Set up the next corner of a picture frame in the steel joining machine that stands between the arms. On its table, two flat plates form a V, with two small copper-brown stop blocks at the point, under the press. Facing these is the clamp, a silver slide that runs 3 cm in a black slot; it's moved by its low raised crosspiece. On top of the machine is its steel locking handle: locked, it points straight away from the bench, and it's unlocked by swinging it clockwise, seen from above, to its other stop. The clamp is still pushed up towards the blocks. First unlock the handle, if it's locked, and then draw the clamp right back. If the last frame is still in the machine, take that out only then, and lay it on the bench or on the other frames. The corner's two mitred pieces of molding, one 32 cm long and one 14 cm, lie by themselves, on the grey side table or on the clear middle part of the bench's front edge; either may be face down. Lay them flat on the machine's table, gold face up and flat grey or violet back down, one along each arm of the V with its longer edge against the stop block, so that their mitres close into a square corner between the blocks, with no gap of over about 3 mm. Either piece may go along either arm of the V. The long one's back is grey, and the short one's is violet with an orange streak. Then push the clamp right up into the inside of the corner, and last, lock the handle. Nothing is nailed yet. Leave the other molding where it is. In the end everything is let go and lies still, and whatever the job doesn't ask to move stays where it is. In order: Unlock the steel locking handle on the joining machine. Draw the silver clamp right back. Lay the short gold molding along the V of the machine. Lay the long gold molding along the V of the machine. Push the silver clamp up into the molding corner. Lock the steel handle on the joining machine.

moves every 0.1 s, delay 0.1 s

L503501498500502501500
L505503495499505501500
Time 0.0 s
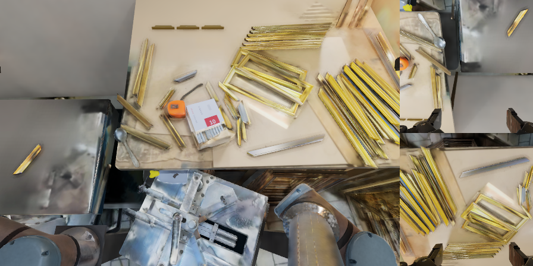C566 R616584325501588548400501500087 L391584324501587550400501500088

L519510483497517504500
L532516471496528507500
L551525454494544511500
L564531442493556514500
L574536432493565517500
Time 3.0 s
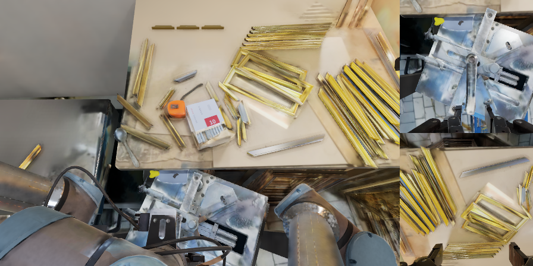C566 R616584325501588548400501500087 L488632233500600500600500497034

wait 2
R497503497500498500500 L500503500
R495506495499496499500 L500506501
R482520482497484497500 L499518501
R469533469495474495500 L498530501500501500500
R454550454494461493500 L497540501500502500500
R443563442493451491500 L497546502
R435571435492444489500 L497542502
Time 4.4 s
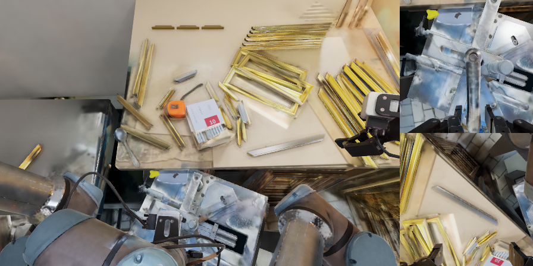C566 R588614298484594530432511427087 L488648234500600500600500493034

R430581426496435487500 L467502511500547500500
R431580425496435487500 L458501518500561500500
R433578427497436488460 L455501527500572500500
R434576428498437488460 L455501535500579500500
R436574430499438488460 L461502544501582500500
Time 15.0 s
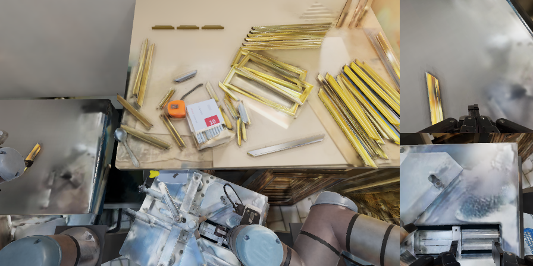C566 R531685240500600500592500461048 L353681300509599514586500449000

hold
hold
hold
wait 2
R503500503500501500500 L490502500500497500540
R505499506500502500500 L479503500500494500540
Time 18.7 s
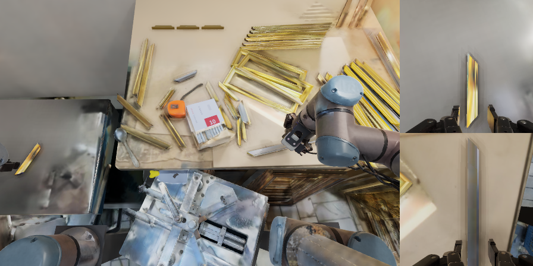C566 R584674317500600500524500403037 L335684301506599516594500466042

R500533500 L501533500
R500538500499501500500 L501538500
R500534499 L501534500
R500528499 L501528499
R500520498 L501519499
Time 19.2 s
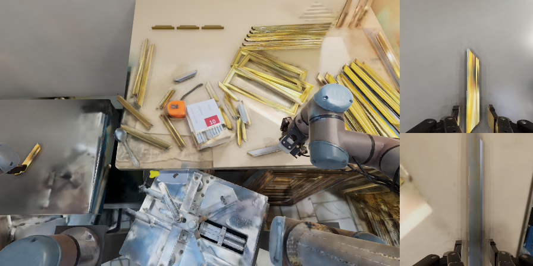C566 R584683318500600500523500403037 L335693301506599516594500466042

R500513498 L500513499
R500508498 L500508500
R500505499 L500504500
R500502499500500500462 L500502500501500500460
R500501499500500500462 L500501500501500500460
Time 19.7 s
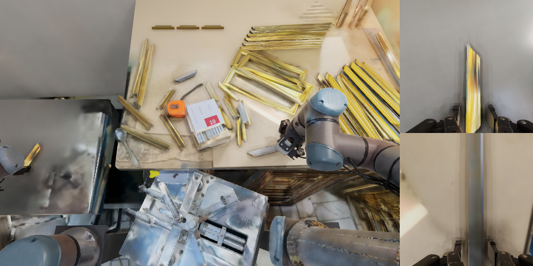C566 R584687318500600500523500403037 L335697301506599516594500466042

R500501499500500500462 L500501500501500500460
hold
R500500499500500500470 L500501499500500499470
R499500499500500500479 L500500499500500499481
R499500499500500500479 L500500499499500500481
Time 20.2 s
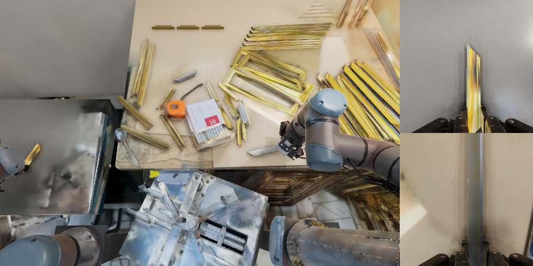C566 R584687318500600500523500403021 L335697301506598517594500466020

R499500499500500500479 L500500499499500500481
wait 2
L500499500
L500498500
L500493500
L500489500
L503474501
L506461501
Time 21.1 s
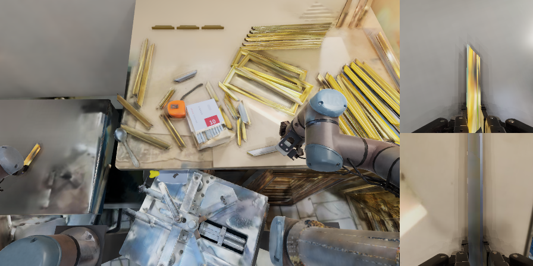C566 R584687318500600500523500403021 L335696300506598516594500466020

L525460501
L544463501
L570468500499507500490
L591473498498514501490
L605474495497520501490
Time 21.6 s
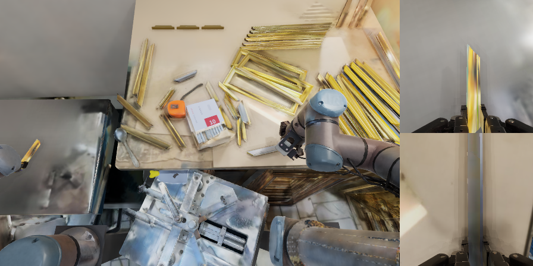C566 R584687318500600500523500403021 L348685301507598516593500463020

L614473492496523501490
L616471487494509500490
L617468482492494498490
L615465475490480498490
L613462470489471498490
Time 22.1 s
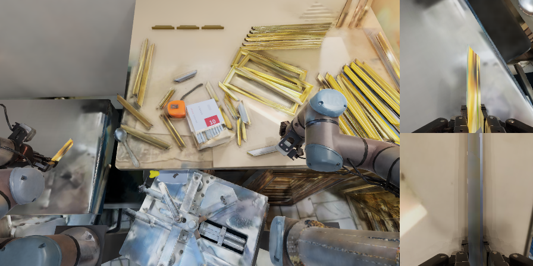C566 R584687318500600500523500403021 L379677299509599510588497453020

L609459463489466499490
L607456457490463500490
L606452450491461502490
L607449443491459503490
L607447434492457505490
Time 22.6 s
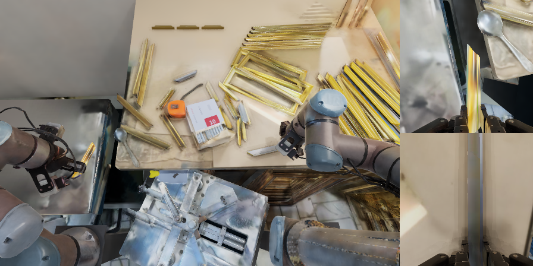C566 R584687318500600500523500403021 L412665289508600502599493485020

L609445425493455506490
L611444416494453507490
L613444407496451508490
L615445398497448508490
L618446390499446509490
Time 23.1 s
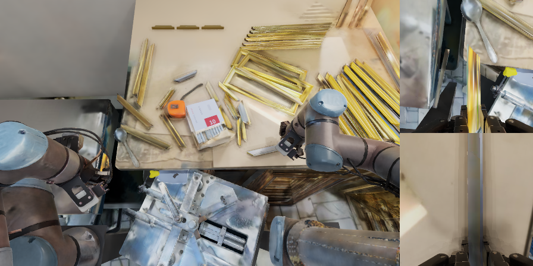C566 R584687318500600500523500403021 L436654275504600498598497517020

L620450382501444509490
L623454374502443509490
L625461369504442509490
L627468364506441509490
L628479363508443508490
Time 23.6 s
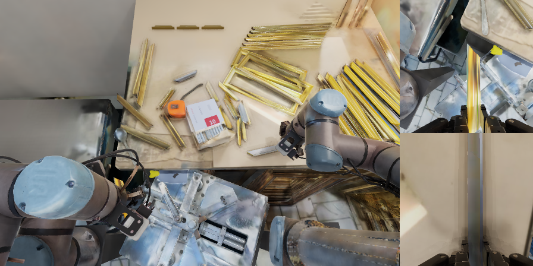C566 R584687318500600500523500403021 L461644254498600497585503552020

L629490363510445507490
L628506369510463506490
L625521378510480505490
L617541399509501504490
L605557422507517503490
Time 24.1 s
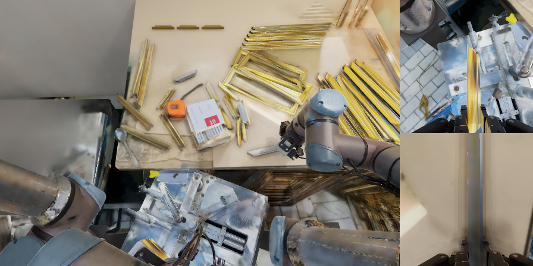C566 R584687318500600500523500403021 L496644220491600504561502579020

L587574457506528503490
L572586484505534503490
L549592513505535502490
L530594534505534502490
L511588541504528502490
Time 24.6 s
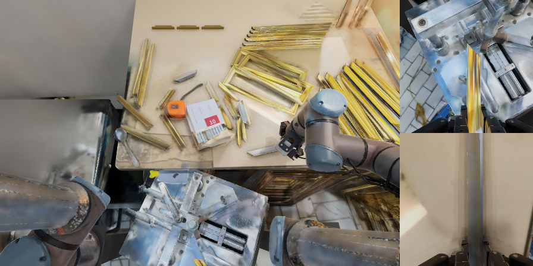C566 R584687318500600500523500403021 L519668212491599512582500557020

L499582542504522502490
L494563532502514501490
L493546522502509501490
L494528513501505500490
L496515507
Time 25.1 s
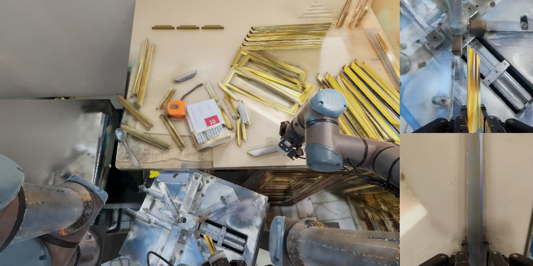C566 R584687318500600500523500403021 L519687221492598516591500541020

L498507504
L499503502
hold
hold
hold
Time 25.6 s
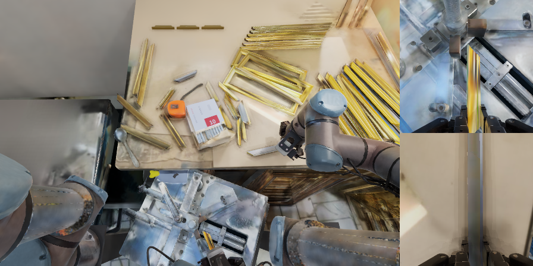C566 R584687318500600500523500403021 L518690222493598517592500540020

hold
L500501501
L499502501
L496506503
L494510505
L492513506
L491514507
L491512507
L492510507
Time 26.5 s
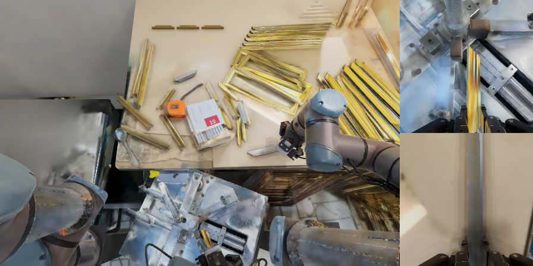C566 R584687318500600500523500403021 L516693224493598517592500540020

L493507506
L494504506
L495503505
L497502504
L498501502
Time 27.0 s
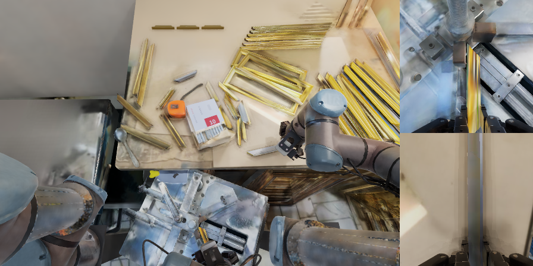C566 R584687318500600500523500403021 L514695226493598517592500540020

hold
hold
hold
hold
R500499500 L501499500500500500514
R500498500 L500499500500501500507
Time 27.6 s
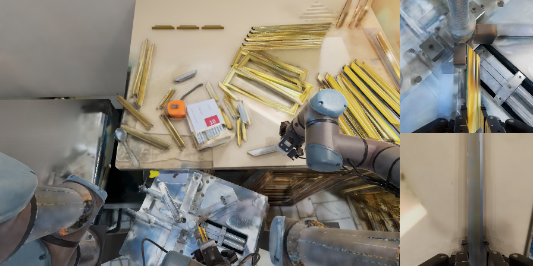C566 R584687318500600500523500403021 L514695226493598517592500540020

R500493500 L501498500500501500507
R500489500 L501497500500500500507
R499473501499500501490 L501493499
R498459501498500502490 L501489498
R490450501489500507490 L501476496
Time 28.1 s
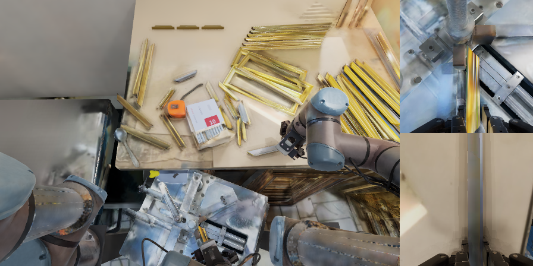C566 R584684317500600499523499403021 L514694226493598517592500539027

R483446500481499512490 L502464494
R470439499467501520490 L502460494
R459432498456502527490 L502460494
R447424497444507533490 L501468497
R439416497435510536490 L501476500
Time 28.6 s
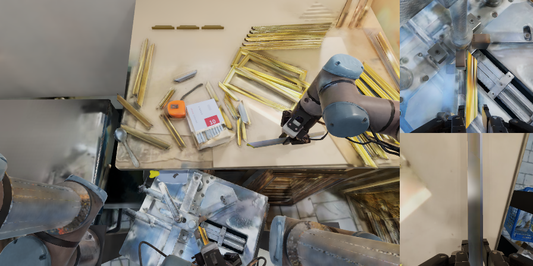C566 R576667317482594470524475406021 L514684225493598517592500540027

R432413498435504544490 L503469512
R428411499438499553490 L505460523
R422410502447497566490 L509442539496488489500
R419411506456499576490 L513426551493476478500
R414413511466510580490 L514416563489459467518
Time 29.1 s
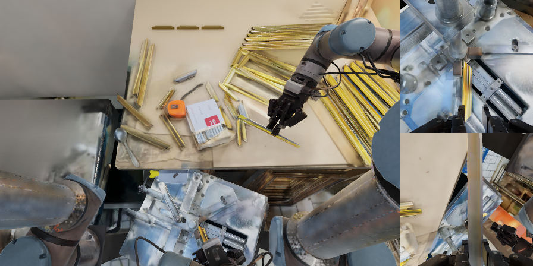C566 R555643315446539425549443435021 L516672231496599515590497544027

R412416516472522580490 L514410572487446459518
R411421521478532568490 L510411581484437455518
R412426523482538557490 L506413588482432453518
R428441521487534539490 L499419595479431451507
R444455517491527525490 L494424600478431450500
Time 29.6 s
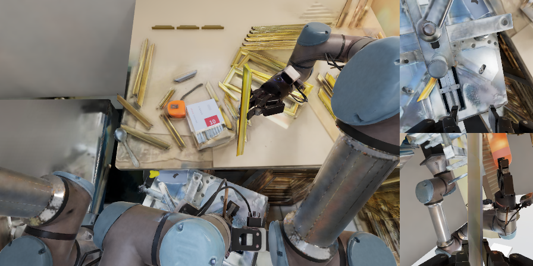C566 R529618319425469441566472430020 L520645254534594509542476588045

R464472512494517513490 L487431604477432448500
R479484507497510507490 L482435608476434447500
R489491504498505503490 L477440610476438445500
R494496502 L472444612477441444500
R497498501 L471451604484453450500
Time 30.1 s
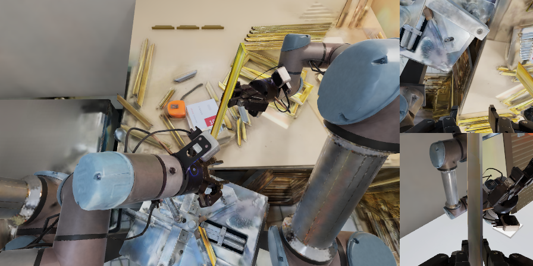C566 R520612322422458454558476422021 L517625286569568526466499594045

R498499500 L470458597492463457500
L474469574497476470500
L480479554500485481500
L487488533501492490500
L493495518500496495500
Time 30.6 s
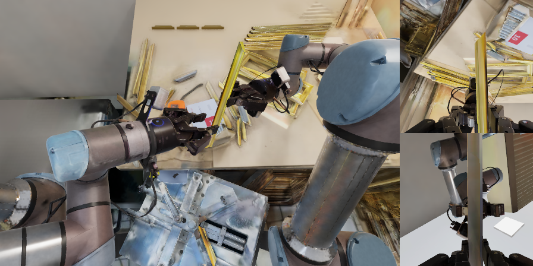C566 R520611322421458455558476422021 L510615310578544545443522579045

L496498509
L499499504
hold
hold
hold
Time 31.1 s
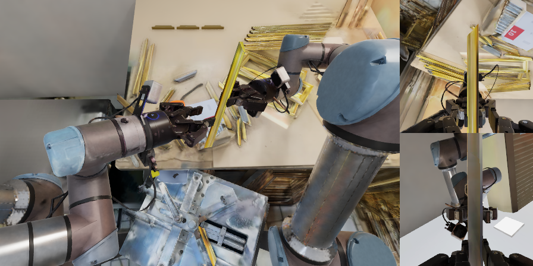C566 R520611322421458455558476422021 L509614313578542546442524578045

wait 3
L502502501
L503503502
L511507507
L518511512
L523514515
L527516517499500500500
L523514515
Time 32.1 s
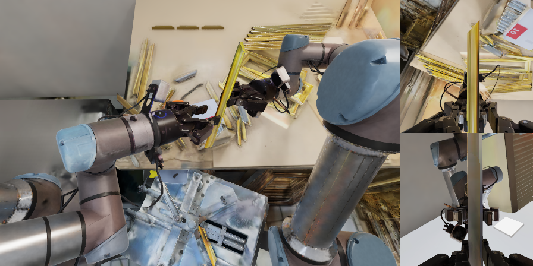C566 R520611322421458455558476422021 L514617315578542546442524578045

L519512513
L513508509
L508505506
L505503503
L502501502
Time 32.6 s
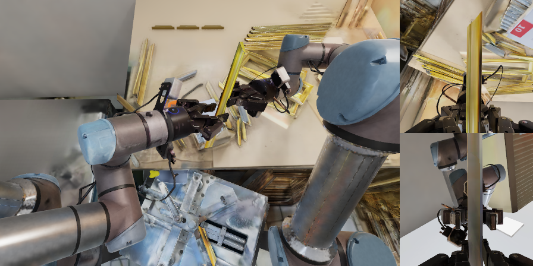C566 R520611322421458455558476422021 L518620318578543545442524578045

L501501501500500500460
L500500500500500500460
L500500500500500500460
hold
L500500500500500500467
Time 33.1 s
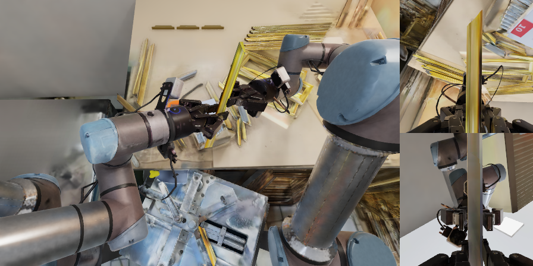C566 R520611322421458455558476422021 L519620319578543545442525578021

L499500500500500500479
L499500500500500500479
R500500500500500500523 L499500500500500500479
R501500500500500500523
R502500501500500500523
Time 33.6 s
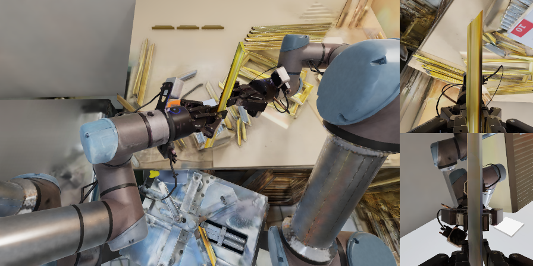C566 R520611322421458455558476422021 L519620319578543545442524578021

R503501502500500500523
R518509510500500500522 L500500499
R531517519500500500507 L501500498
R535520521 L504501484
R535520521 L507502471
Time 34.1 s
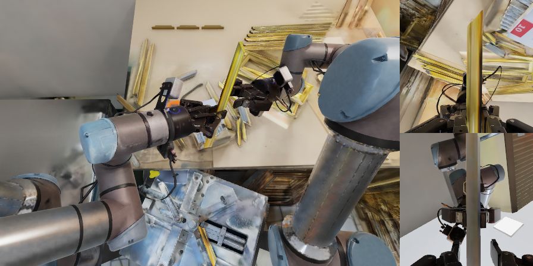C566 R524613325421458455558476422043 L519620318578543545442524578021

R527516515504498500500 L514506445
R520513510508495499500 L520511423499499499490
R521514505522485496460 L526519406
R524517502536476492460 L529526396498499498490
R530523500551467485460 L531539398495502505490
